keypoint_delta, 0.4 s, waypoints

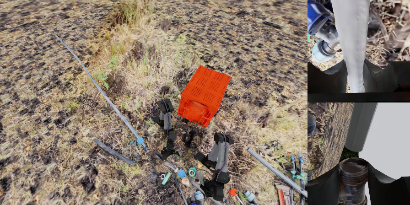R 73 1175 315, -23 15 -96, 29 -93 -22, 39. L 383 1225 84, -33 93 -18, 53 34 78, 21. Camera 1324, 0 81 59, 100 0 0

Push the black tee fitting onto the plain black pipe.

R506497487510462490487535508 L500498499489493483512507516
